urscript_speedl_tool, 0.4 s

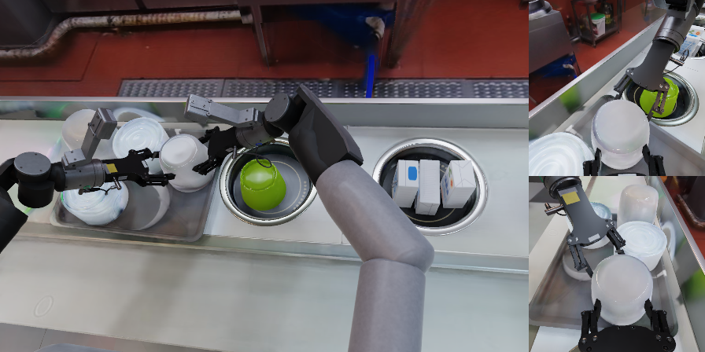R -265 764 486, -82 57 9, 10 0 99, 65. L -353 765 465, 66 63 41, 52 0 -85, 65. Camera 961, -14 87 48, 99 16 0

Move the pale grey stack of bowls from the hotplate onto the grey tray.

speedl(in_tool([-0.016, 0.022, -0.033, -0.01, 0.00, -0.01]), a=5) # right
rq_move(2) # right
speedl(in_tool([-0.009, -0.016, -0.021, -0.01, 0.00, -0.01]), a=5) # left
rq_move(0) # left
